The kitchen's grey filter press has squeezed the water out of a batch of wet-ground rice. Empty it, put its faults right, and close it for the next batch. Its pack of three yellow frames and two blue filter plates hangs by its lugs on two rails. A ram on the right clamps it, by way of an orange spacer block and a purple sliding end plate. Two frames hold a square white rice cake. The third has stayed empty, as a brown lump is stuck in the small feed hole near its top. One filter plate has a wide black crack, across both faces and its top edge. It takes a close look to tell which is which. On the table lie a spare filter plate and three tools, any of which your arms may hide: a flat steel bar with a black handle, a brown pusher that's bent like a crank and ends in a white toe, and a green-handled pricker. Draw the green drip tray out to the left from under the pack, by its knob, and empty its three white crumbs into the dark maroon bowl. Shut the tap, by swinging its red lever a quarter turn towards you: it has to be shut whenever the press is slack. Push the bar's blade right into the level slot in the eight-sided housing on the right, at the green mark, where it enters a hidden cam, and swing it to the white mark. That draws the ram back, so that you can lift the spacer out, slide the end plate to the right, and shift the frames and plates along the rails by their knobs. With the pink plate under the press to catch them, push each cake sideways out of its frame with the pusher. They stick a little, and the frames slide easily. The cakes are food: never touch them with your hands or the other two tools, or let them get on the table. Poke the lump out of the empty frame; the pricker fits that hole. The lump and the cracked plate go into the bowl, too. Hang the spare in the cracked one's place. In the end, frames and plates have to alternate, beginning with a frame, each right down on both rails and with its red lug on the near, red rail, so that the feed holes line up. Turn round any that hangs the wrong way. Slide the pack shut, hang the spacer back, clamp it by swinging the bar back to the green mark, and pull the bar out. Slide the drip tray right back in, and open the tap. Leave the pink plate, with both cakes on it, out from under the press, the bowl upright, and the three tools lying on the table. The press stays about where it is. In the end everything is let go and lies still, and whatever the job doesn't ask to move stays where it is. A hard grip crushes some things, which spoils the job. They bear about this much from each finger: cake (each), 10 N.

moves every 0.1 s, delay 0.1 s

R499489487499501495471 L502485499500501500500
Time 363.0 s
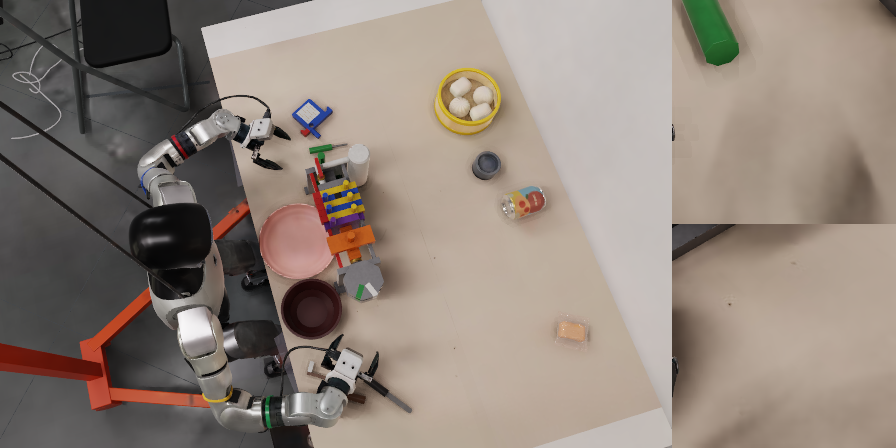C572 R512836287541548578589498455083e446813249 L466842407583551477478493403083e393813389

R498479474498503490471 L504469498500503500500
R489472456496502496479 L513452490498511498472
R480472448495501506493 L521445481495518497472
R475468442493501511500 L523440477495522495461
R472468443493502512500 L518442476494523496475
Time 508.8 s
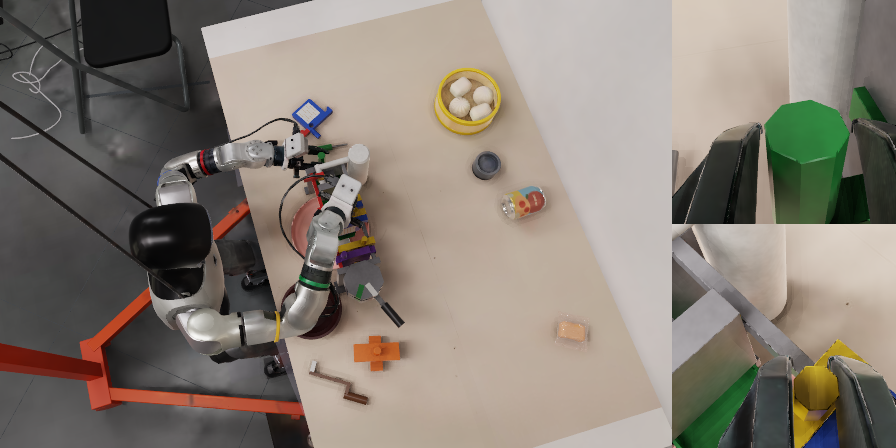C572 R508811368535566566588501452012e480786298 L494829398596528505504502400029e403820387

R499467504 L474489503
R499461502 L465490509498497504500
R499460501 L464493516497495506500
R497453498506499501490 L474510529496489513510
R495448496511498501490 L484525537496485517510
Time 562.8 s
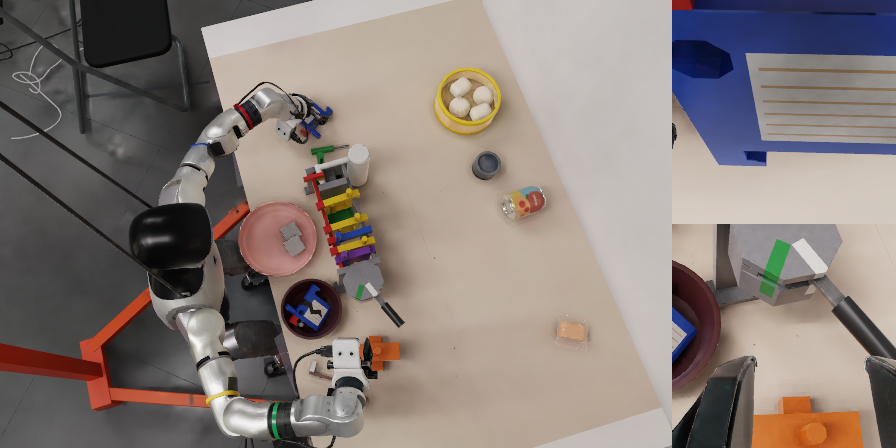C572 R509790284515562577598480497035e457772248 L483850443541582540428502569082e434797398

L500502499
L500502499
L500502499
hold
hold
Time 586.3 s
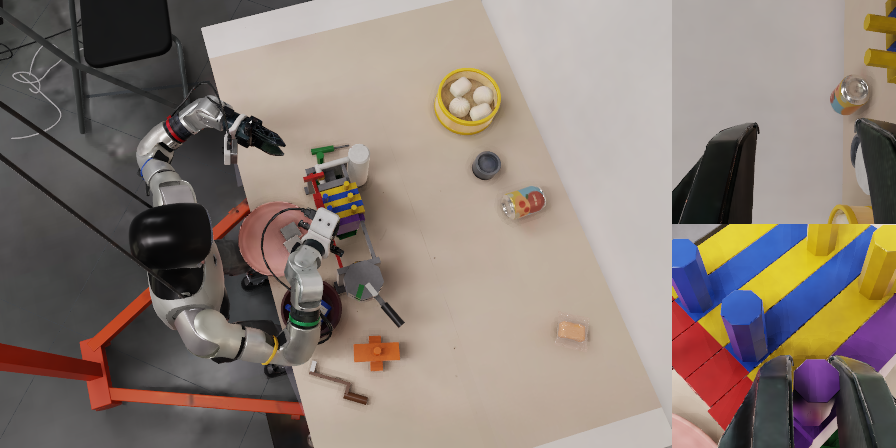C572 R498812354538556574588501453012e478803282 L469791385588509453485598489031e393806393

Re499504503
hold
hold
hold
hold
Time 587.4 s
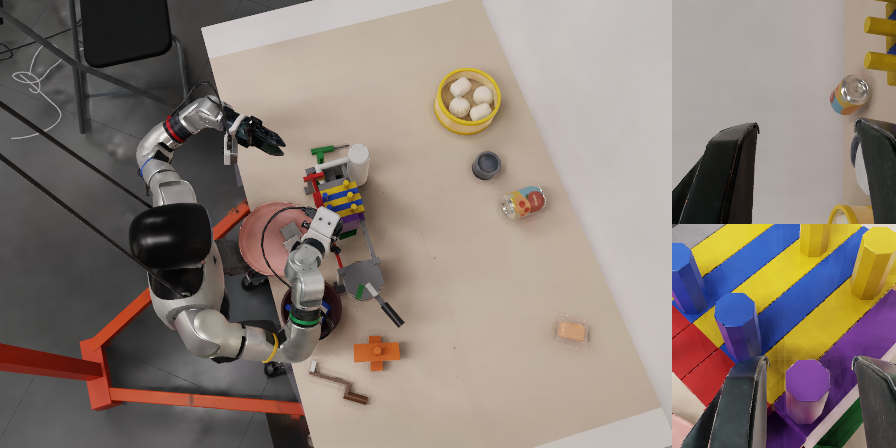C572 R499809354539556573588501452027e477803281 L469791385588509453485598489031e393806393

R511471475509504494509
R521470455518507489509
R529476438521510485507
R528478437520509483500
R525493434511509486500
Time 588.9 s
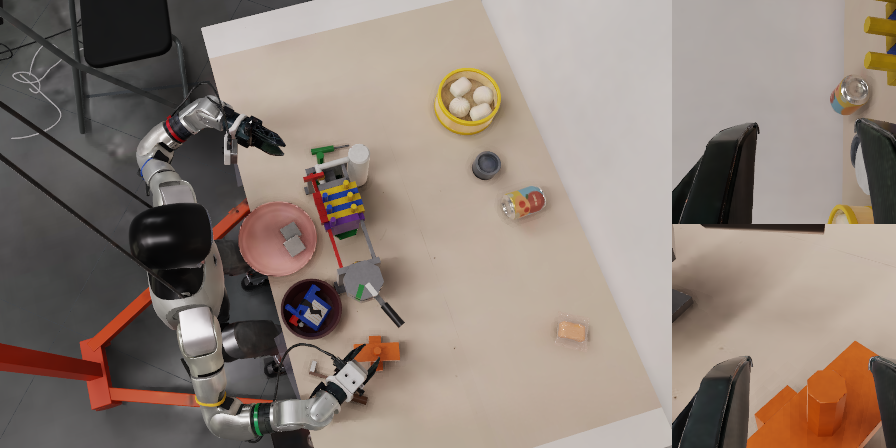C572 R519825279564534569572503431037e443811246 L469791385588509453485598489031e393806393

R500507495
hold
R499498502
R499498502
R499498502
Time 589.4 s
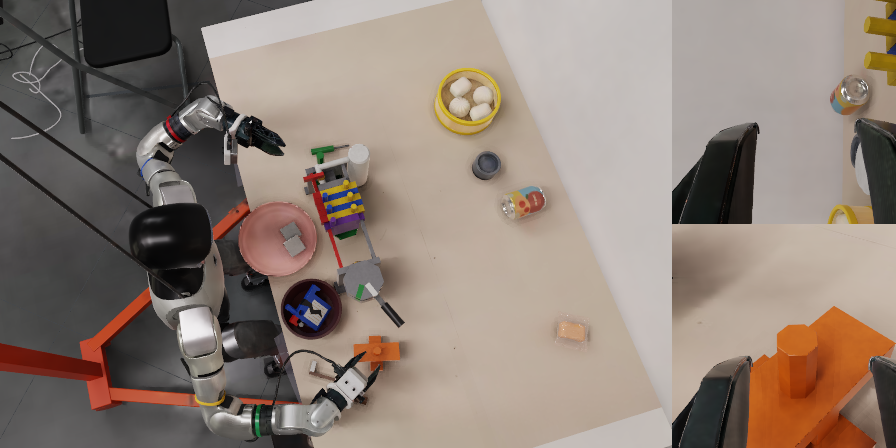C572 R519827278564534568572503431037e442812247 L469791385588509453485598489031e393806393

R499498501
R499498501
hold
hold
R503504503499499500500
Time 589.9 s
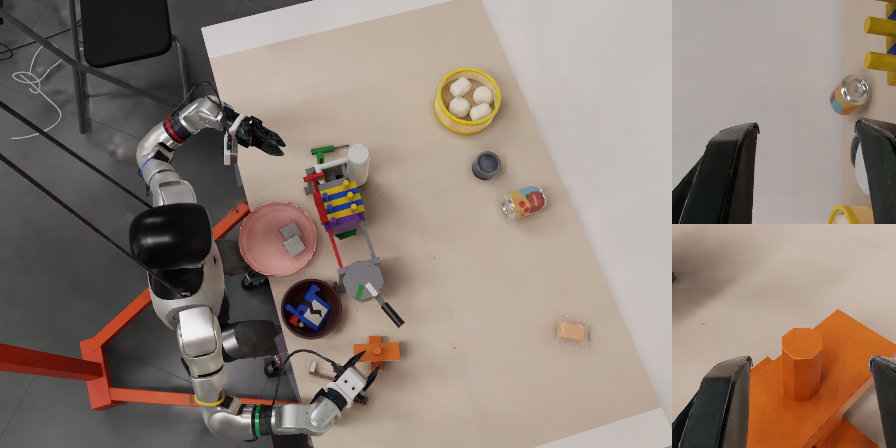C572 R519827278564534569573502431037e443812247 L469791385588509453485598489031e393806393

R505510507
R508516509
R509520511498500500500
R509517510
R509514509
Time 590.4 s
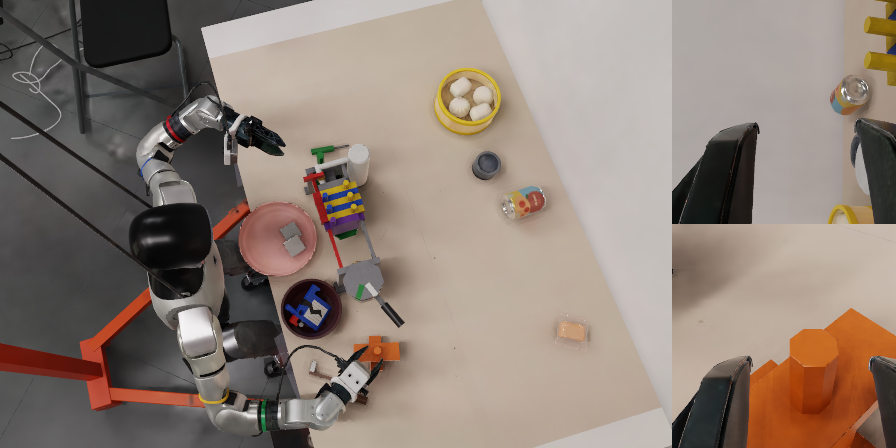C572 R521832282563535569574500433037e445814249 L469791385588509453485598489031e393806393

R508511508500500500494
R508509508500500500494
R505506505
R502504503
R501502502
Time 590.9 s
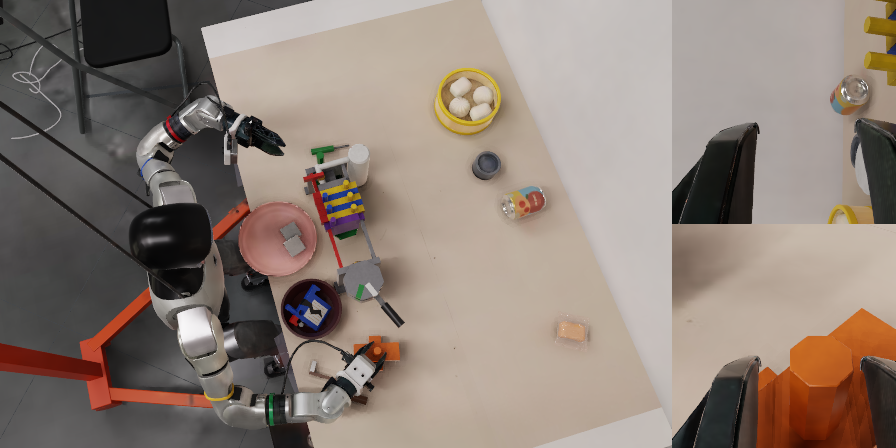C572 R524835284563536569574500433032e448815251 L469791385588509453485598489031e393806393

R501501502
R501501502
R501500502
hold
hold
R501500500500500500468
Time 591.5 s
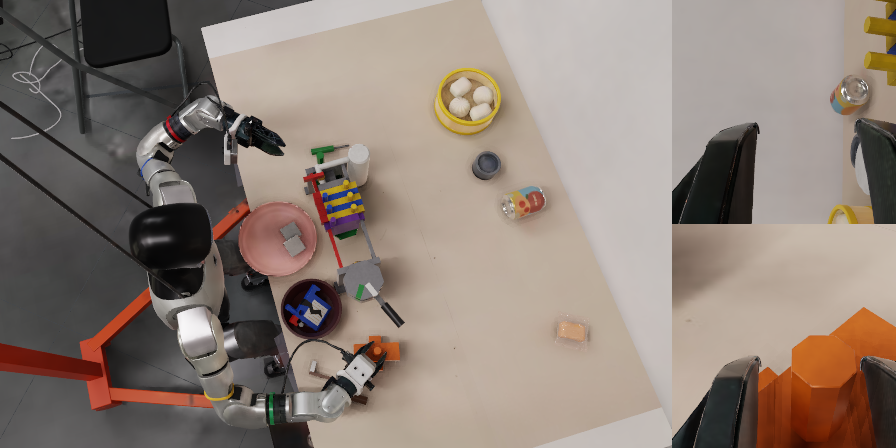C572 R524835285563535569574500433032e448816252 L469791385588509453485598489031e393806393

R500500500500500500468
R500500500500500500482
R500500500500500500485
R500501500500500500485
R500500500500500500485
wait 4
R500490500
R500480500
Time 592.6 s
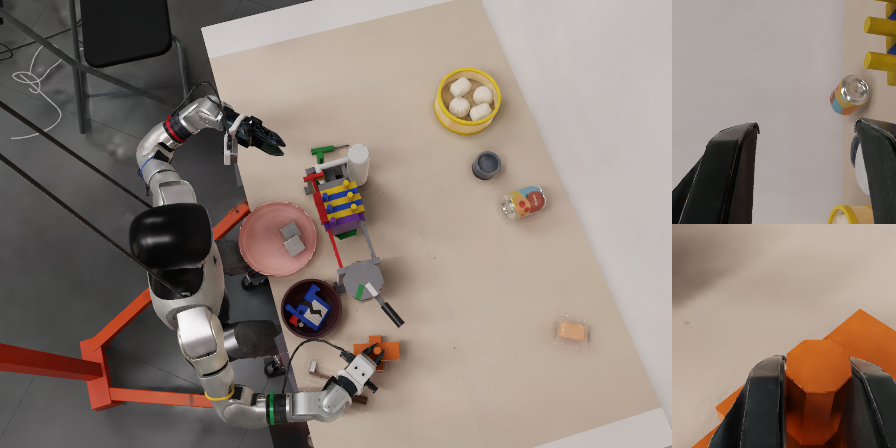C572 R524835285563536569574500433016e448814251 L469791385588509453485598489031e393806393

R499466497502500501490
R500457492503500500490
R496447485507497501490
R494440480510495501490
R490433495509493498490
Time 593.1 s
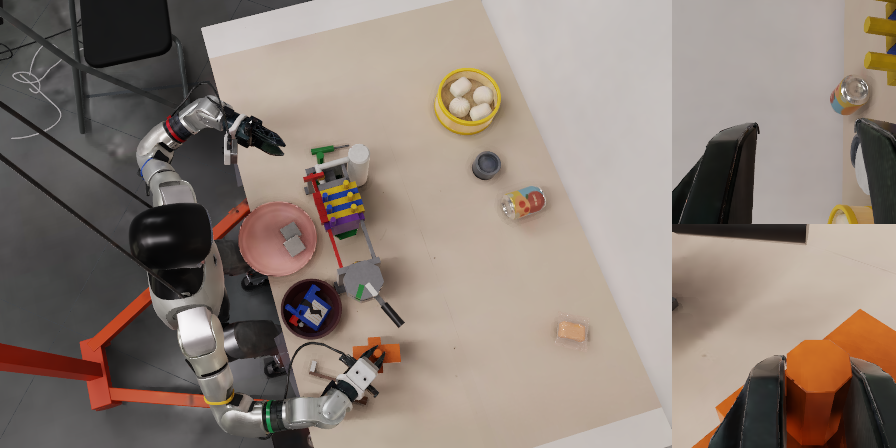C572 R523818280559534573576505435016e449808247 L469791385588509453485598489031e393806393

R487434513507492497490
R483443536503490496490
R484450547500491495490
R485462556498492496490
R485469559497492497490
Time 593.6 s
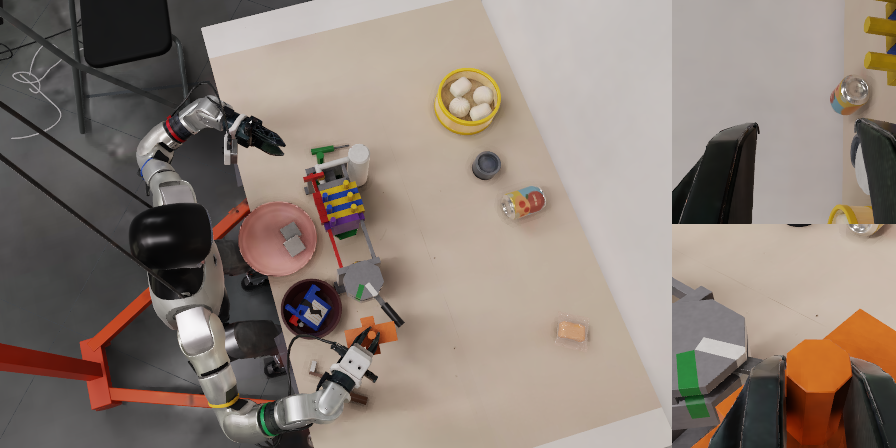C572 R517793295552527581584502446016e455799247 L469791385588509453485598489031e393806393

R487481562497492499490
R489489563497493500490
R491501565499494502490
R492512565498496505490
R493522563497499506490
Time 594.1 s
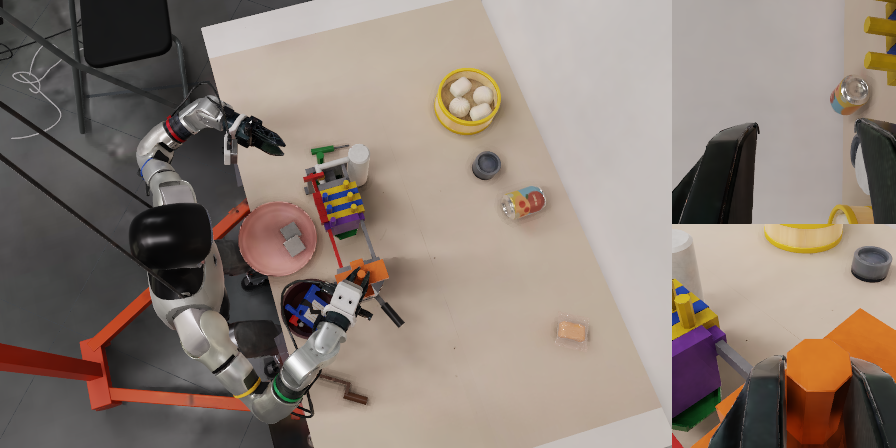C572 R512787324542528586590500456016e468797257 L469791385588509453485598489031e393806393

R493527561495502505490
R495524546495504503490
R495520535496503502490
R500509516497503500490
R501501507
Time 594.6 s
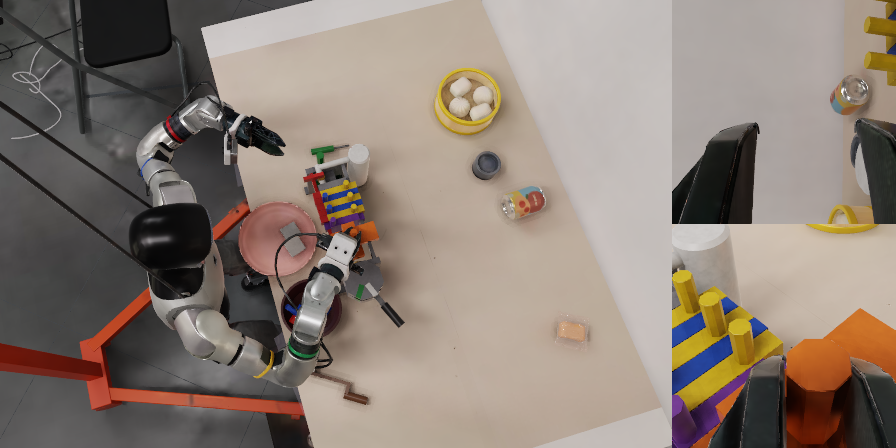C572 R509797344542535583589502454016e476802271 L469791385588509453485598489031e393806393

R502497501
R501497501
R501496501
R501496501
R501496501
